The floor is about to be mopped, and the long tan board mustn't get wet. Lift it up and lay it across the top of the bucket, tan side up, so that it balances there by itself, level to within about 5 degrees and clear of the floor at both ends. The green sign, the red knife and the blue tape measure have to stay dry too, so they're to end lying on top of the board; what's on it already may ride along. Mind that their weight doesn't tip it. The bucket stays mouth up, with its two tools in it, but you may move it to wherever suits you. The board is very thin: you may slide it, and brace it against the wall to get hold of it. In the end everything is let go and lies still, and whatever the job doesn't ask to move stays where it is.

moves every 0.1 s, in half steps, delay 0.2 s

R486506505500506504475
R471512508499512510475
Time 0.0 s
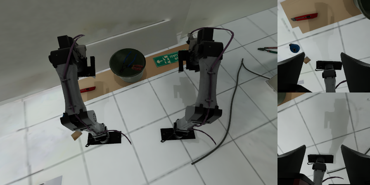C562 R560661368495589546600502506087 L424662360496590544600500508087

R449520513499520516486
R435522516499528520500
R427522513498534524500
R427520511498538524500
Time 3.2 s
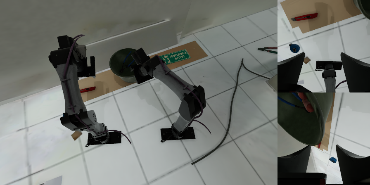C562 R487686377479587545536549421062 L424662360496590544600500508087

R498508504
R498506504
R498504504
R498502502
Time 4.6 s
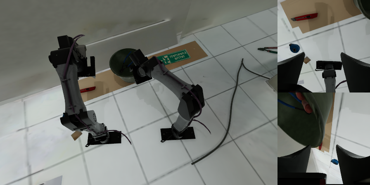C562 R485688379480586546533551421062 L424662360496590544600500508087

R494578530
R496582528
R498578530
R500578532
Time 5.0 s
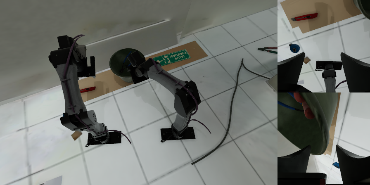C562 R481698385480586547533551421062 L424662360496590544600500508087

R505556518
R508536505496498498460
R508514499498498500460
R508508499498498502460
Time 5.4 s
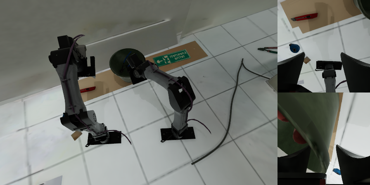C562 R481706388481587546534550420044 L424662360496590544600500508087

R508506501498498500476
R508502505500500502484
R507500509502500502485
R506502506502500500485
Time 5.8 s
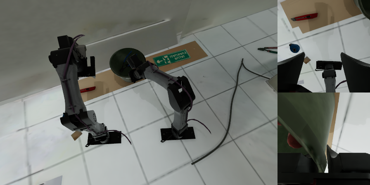C562 R481707387481588544535548420015 L424662360496590544600500508087

R506502506502500500485
R508482505
R508464501
R510432499
R508400499506500502487
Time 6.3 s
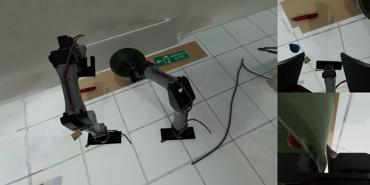C562 R481707386481588543535547419014 L424662360496590544600500508087

R501402508512500507487
R493410520517500511487
R488416523521500513490
R488416523521500513490
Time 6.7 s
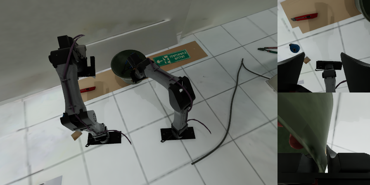C562 R484705383485592537537540416014 L424662360496590544600500508087

R488416523521500513490
R488416523521500513490
R488418523519500511490
R488420525521500513490
R488428525521500513490
R493442520517502511490
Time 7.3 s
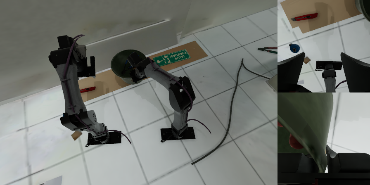C562 R484703383485591537537540416014 L424662360496590544600500508087

R495460512512502507490
R498484506
R500504502
R502512500
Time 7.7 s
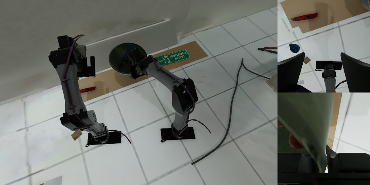C562 R482694386479587545534550420014 L424662360496590544600500508087

R502512500
R502512500
R502512498
R500512498
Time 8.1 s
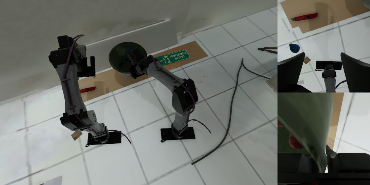C562 R482694386480587545534550420014 L424662360496590544600500508087

R500512498
R502512498
R502510498
R500510498
R523512490
R543512481
R568510467 L507510509498506504500
R587500456496498498490 L515522515496514506500
R575488461 L515526517493516508500
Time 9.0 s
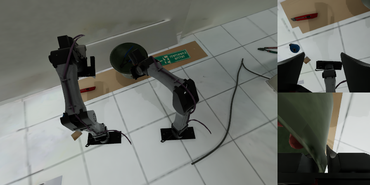C562 R487697384482588544534548419014 L424662360496590544600500508087

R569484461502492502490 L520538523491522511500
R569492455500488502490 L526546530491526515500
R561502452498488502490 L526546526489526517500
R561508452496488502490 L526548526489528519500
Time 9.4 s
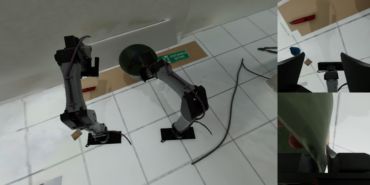C562 R501695380483587546532549419014 L429668365498591541600504497087

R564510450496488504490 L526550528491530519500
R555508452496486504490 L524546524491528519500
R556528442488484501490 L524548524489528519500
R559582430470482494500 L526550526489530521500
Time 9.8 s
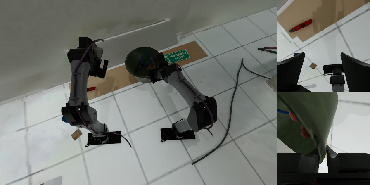C562 R513685379481580557528561426000 L435676369497593537597511480087

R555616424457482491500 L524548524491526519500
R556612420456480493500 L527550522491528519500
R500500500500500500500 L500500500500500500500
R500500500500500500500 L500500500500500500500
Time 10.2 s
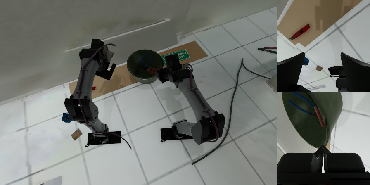C562 R525683375482577561529563428000 L440684373494594533592518465087

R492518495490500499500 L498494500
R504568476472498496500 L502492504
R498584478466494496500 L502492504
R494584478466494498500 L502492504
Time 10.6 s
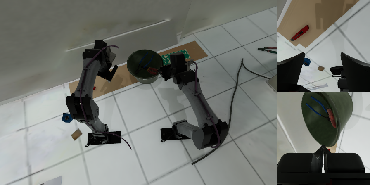C562 R526673378483567572526574438000 L440685373494595531591518464087

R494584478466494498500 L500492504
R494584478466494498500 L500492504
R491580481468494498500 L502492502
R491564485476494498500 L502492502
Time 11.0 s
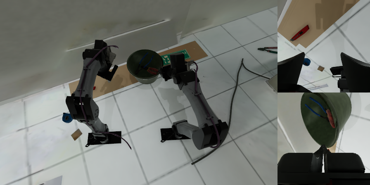C562 R526675377484570569527571435000 L440685373494595531591518464087

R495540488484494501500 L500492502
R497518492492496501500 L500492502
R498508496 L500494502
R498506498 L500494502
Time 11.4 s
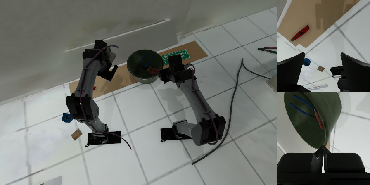C562 R525682376482577562528564428000 L440685373494595531592518464087

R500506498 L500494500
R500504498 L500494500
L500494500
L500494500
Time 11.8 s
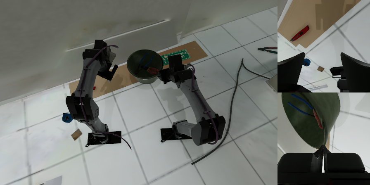C562 R525683375482577561529563428000 L440685373494595532592518464087

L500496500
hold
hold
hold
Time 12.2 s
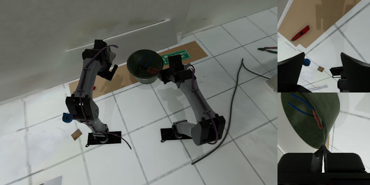C562 R525683375482577561529563428000 L440684373494594532592518464087

hold
R490502499498504500540
R480504499494508500540
R464508498490514499540
R454504501488520501523
R453490507492524503516
R459476517500524504505
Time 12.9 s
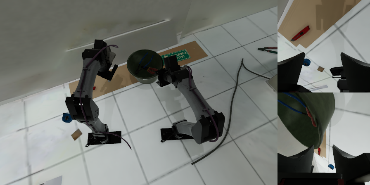C562 R520689372484584553530555422057 L440684373494594532592518464087

R467472520502524504500
R479472519506520504500
R483472519506518504500
R483472517506514504500
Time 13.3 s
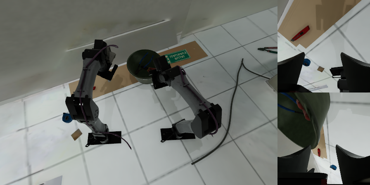C562 R514690371489587549524550417061 L440684373494594532592518464087

R479474517504512504500
R477474514504512504500
R477474514504512504500
R477474514506512504500
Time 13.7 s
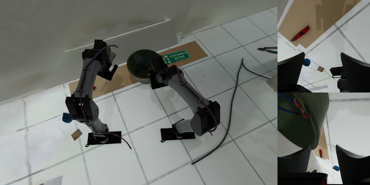C562 R512690371491588547521548415061 L440684373494594532592518464087

R483472515506510504500
R489472515508508505500
R491470515508508505500
R491472515508506503500
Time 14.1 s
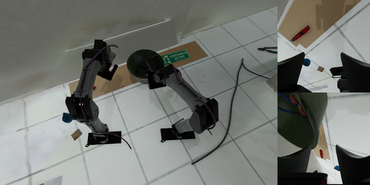C562 R510691371492589546518546413061 L440684373494594532592518464087

R491472515510504503500
R493472516510504503500
R495478512508504503500
R497484510506502502500
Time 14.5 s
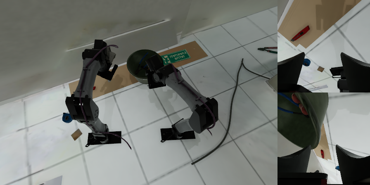C562 R509689372492588547517548414061 L440684373494594532592518464087

R498492506
R498496502
R498496502
hold
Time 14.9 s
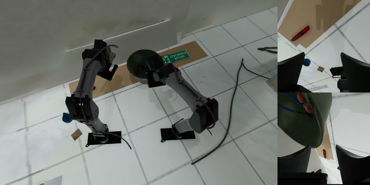C562 R509688373492587549515549414061 L440684373494594532592518464087

hold
hold
hold
R498514506
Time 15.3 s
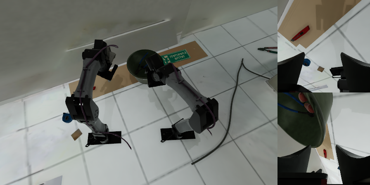C562 R509687373492587549515550415061 L440684373494594532592518464087

R497526514
R498552522
R502578522492500495500
R507600521486498493500
R511604519487498491500
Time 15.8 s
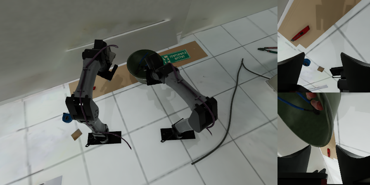C562 R506688379489583554513555418061 L440684373494594532592518464087

R509600519486498493500
R509594513486498493500
R512578503486498495500
R513558491488496495460
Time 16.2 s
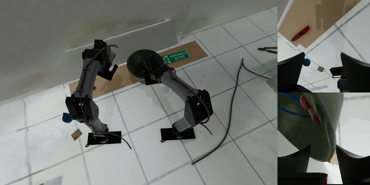C562 R505699385491584554513555417061 L440684373494594532592518464087

R513540485488496497460
R513534485490498497460
R513524491494500498477
R514518495496502498487
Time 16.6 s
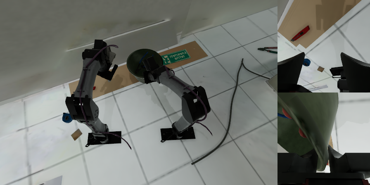C562 R505704384491586550516551415014 L440684373494594532592518464087

R512518497498500498487
R512518497498500496487
R510502495
R510488497
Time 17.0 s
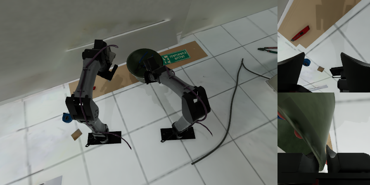C562 R505705384490586550514551415013 L440684373494594532592518464087

R510464497
R508440499
R506440504
R499446514508500501490
R497452520512500503490
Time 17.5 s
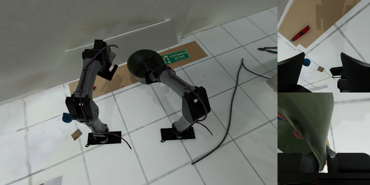C562 R507703381493589544516545412013 L440684373494594532592518464087

R497452520512500503490
R497452520512500503490
R497452520512500503490
R495456520512500503490
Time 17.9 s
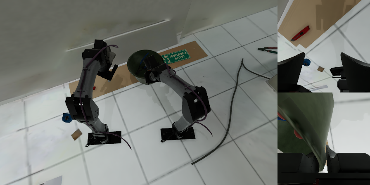C562 R507703381493590544517544412013 L440684373494594532592518464087

R495462520512502505490
R493466518512502505490
R493466518512502505490
R495468518512502505490
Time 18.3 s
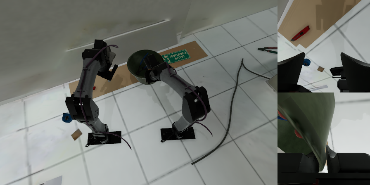C562 R507701382493590544518544412013 L440684373494594532592518464087

R497474514510502505490
R499482508508502503490
R500488504
R502490502
